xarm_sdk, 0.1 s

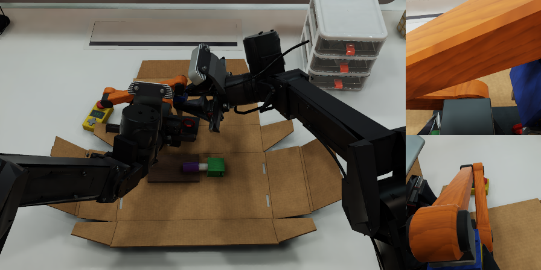R 520 35 93, 12 92 -36, 99 -13 0, 31. L 517 81 46, 89 -13 -44, -15 -99 -1, 42. Camera 11 -7 698, 58 0 -82, 0 -100 0
right.set_servo_cartesian([519.8, 34.8, 93.3, -179.5, -68.7, 81.8])
right.set_gripper_position(299)
left.set_servo_cartesian([516.6, 80.8, 46.1, -178.3, -64.1, -10.2])
left.set_gripper_position(411)

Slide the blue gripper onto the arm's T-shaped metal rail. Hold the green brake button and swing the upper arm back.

right.set_servo_cartesian([518.9, 36.4, 91.8, -179.1, -68.4, 81.4])
right.set_gripper_position(172)
left.set_servo_cartesian([519.3, 81.4, 52.7, -180.2, -65.2, -7.7])
left.set_gripper_position(415)
